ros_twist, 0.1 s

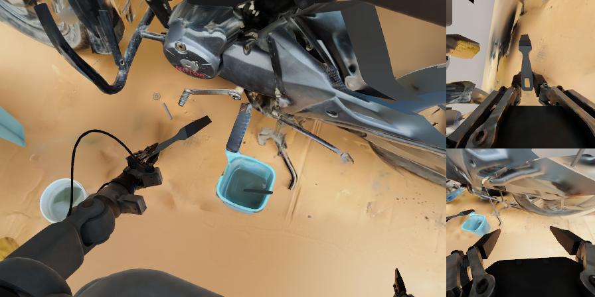R 290 -335 375, 77 20 -61, 24 -97 -1, 101. L 401 324 113, 86 -6 -50, -48 -39 -79, 20. Camera 113 10 1214, 31 12 -94, 37 -93 0

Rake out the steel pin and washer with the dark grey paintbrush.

right_twist: {linear: {x: 0.000, y: 0.000, z: 0.000}, angular: {x: 0.00, y: 0.00, z: 0.00}}
right_gripper: {position: 0.101}
left_twist: {linear: {x: -0.106, y: -0.046, z: -0.087}, angular: {x: -1.15, y: 0.14, z: 0.44}}
left_gripper: {position: 0.000}
